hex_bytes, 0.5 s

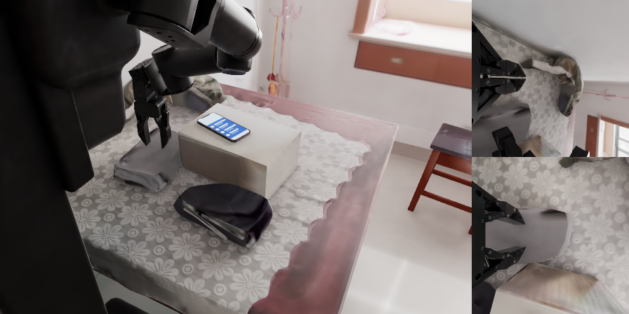R -249 669 990, -1 100 0, 95 1 -31, 52. L -411 594 1063, 26 62 74, 94 0 -33, 3. Camera 749, 1 59 81, 100 -1 0

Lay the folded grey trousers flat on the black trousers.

8057FE8867FB8027F87EA800800800800800800F6A
